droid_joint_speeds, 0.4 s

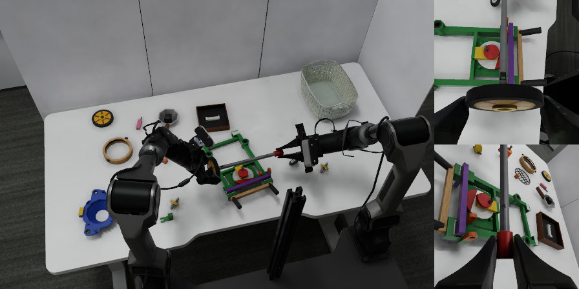R joints 1 95 -31 -88 -57 -9, 272 -121 127, 28 84 -46, 80 5 59, 16. L joints -14 85 -50 -43 55 84, 238 102 154, -1 -59 -80, -97 -20 16, 73. Camera -433 230 1231, 57 -12 -81, -21 -98 0

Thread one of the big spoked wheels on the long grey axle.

[0.00, 0.00, 0.00, 0.00, 0.00, 0.00, 1.00, -0.01, 0.00, 0.01, 0.00, -0.01, 0.00, 0.68]
